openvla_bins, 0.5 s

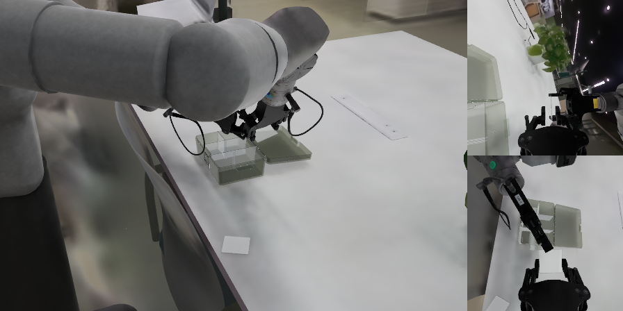R 59 -53 994, -9 42 91, 88 -40 27, 46. L 32 -66 1031, 84 34 -41, -8 -68 -73, 20. Camera 613, 0 -86 -51

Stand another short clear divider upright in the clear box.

128 128 128 128 128 128 163 135 131 125 128 128 128 75
